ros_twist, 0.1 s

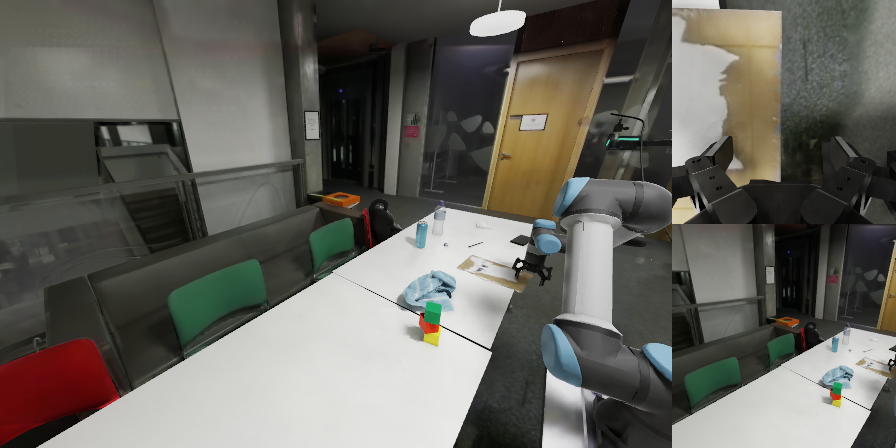R 253 -658 19, -2 0 -100, -99 12 2, 85. Camera 289 706 720, 61 -71 -36, -76 -65 -2

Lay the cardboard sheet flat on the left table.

twist: {linear: {x: -0.015, y: 0.003, z: -0.033}, angular: {x: -0.08, y: -0.74, z: 0.00}}
gripper: {position: 0.085}
